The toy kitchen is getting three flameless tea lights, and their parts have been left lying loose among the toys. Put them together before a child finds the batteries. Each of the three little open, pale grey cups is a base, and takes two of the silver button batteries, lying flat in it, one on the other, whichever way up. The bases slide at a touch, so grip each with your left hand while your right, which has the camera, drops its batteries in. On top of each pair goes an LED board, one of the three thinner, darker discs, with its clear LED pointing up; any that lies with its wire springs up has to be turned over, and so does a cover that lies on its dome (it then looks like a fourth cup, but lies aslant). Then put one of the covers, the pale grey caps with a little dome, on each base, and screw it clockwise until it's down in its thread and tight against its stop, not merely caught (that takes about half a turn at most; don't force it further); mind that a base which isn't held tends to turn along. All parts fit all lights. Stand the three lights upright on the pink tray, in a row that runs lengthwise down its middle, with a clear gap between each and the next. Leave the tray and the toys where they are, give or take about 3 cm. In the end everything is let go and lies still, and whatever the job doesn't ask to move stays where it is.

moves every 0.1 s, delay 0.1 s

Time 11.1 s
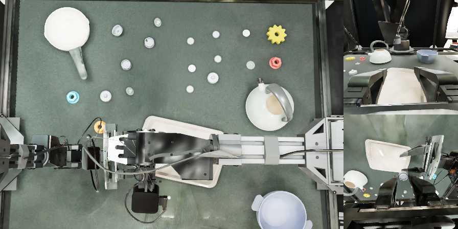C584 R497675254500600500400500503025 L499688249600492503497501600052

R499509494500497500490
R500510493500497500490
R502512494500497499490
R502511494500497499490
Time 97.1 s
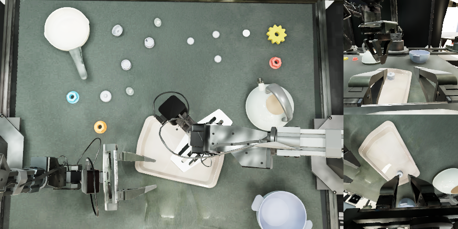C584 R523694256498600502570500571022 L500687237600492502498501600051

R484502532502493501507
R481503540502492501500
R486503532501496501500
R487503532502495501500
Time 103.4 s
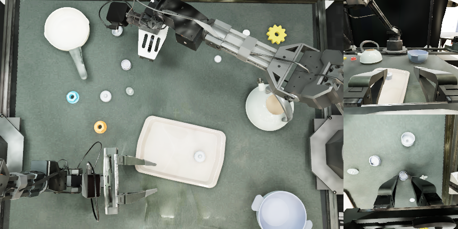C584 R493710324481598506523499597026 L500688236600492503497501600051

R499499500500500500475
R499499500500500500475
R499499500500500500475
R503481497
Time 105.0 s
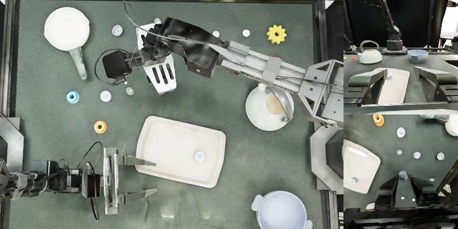C584 R496690296481598494464499593025 L500688236600492503497501600051

R502483453499477500490
R502482454499477500490
R503482453500477500490
R503482453500476500490
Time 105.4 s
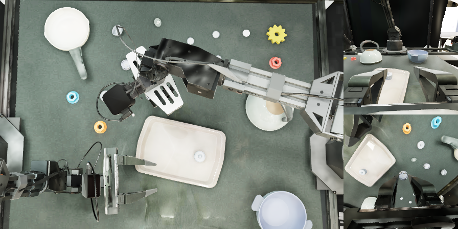C584 R496685282484598489439499580025 L500688236600492503497501600051

R503483452499476500490
R503483453499476500490
R503482455499477500490
R502479454499477501490
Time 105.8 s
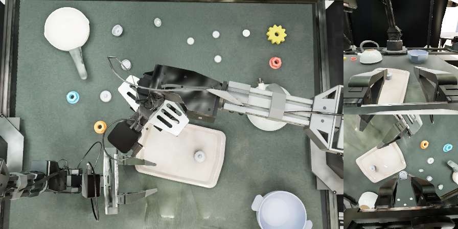C584 R497682268489598484419501559025 L500688236600492503497501600051

R501479455500477502490
R501479454500476502490
R501479454500476501490
R502479454499476501490
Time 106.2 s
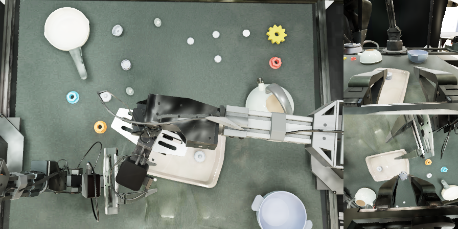C584 R497677256492598482407500538025 L500688236600492503497501600051

R502483457499478500490
R502491469499485499490
R502500473499486499490
R502505475500486499490
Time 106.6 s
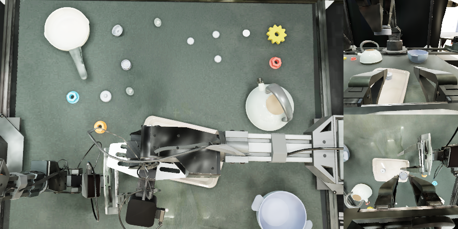C584 R497670243496598480401499511025 L500688236600492503497501600051

R502506478500489499490
R502510483500493499490
R502514489500497499490
R502516495
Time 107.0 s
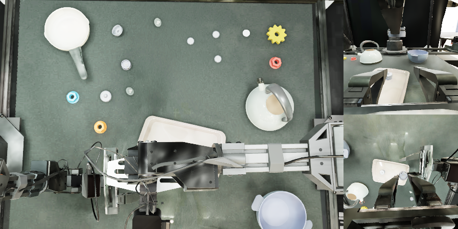C584 R497672237498598480400498501025 L500688236600492503497501600051

R503517495
R504515495
R504515495
R504515495499498498490
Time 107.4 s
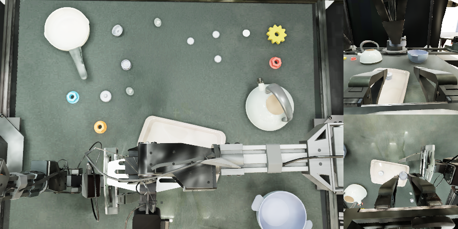C584 R497675237497598480400498501025 L500688236600492503497501600051

R504513495
R504511495
R504509496
R504507496
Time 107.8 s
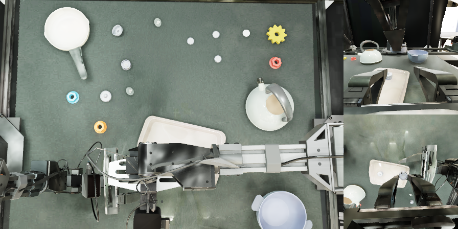C584 R497677237497598480400497500025 L500688236600492503497501600051

R504506496
R504506495
R504506495
R504506496
R503503497
R502502497
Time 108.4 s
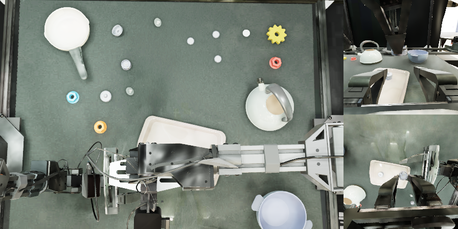C584 R497678237499598479400499500025 L500688236600492503497501600051

hold
hold
hold
hold
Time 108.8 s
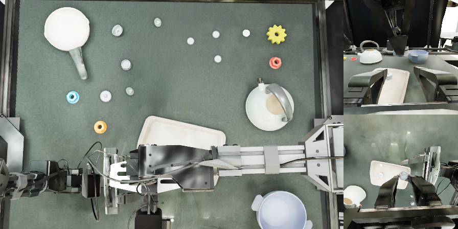C584 R498679236499598479400499499025 L500688236600492503497501600051

hold
R501506500
R501510500
R501512500
R500508499
R500507499
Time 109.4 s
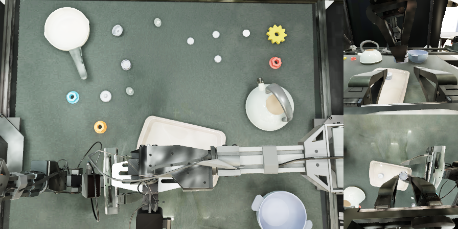C584 R498682236500598479400500499025 L500688236600492503497501600051

R500507499
R500508499
R499508500
R500508500
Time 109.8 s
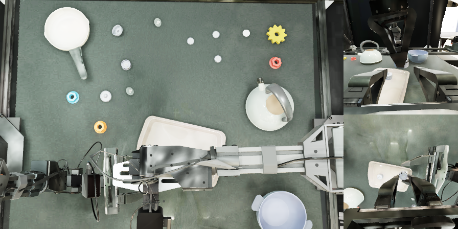C584 R498685236499598479400499499025 L500688236600492503497501600051

R500505500
R500503500
hold
hold
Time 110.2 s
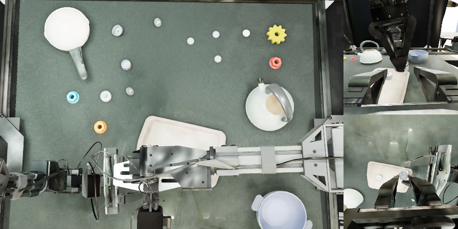C584 R498686236499598479400499499025 L500688236600492503497501600051

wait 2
L499500499500501500465
L500500500500500500465
L500500500500500500477
L500500500500500500492
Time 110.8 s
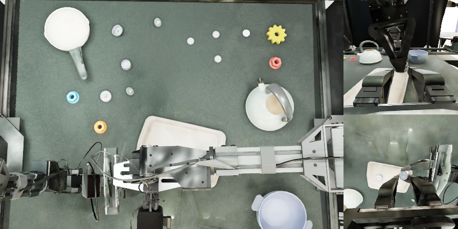C584 R498686236499598479400499499025 L500688235600492502498501600025

L500500500500500500492
L500500500500500500492
R500500501501500500518
R500500500500500500518
R500500500500500500516
hold
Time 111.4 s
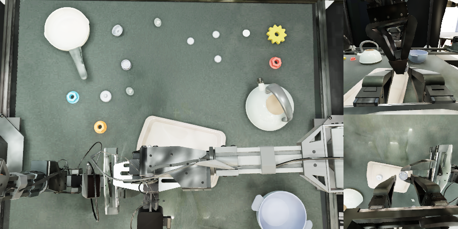C584 R498686236499598479400499499041 L500688235600492502498501600025

hold
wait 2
R500485500
R500469500
R499467501
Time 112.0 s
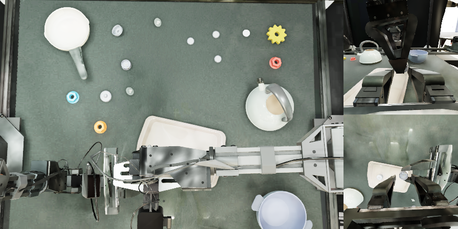C584 R499685236500598479400500499042 L500688235600492502498501600025

R502463509501501501500
R506460516
R506462518502501503500
R509477527502502503500
